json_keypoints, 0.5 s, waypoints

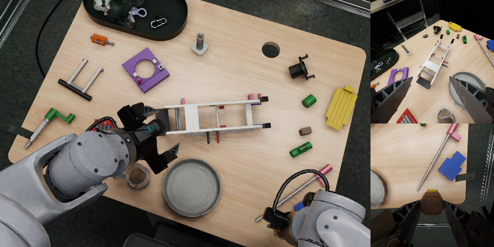R 180 -176 83, 0 1 -100, -11 -99 -1, 45. L 285 136 162, 59 -29 -75, -60 -78 -17, 78. Camera 93 23 937, 27 9 -96, 33 -95 0
{"right": {"points": [179.9, -177.5, 203.4, 183.3, -143.8, 83.9, 176.4, -208.1, 83.0]}, "left": {"points": [213.5, 171.5, 251.5, 255.3, 97.7, 153.3, 314.2, 174.8, 169.8]}}

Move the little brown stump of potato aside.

{"right": {"points": [174.7, -212.8, 178.3, 177.6, -204.5, 58.2, 175.2, -224.3, 58.5]}, "left": {"points": [260.3, 145.8, 240.5, 280.5, 77.8, 131.9, 355.7, 137.6, 152.9]}}
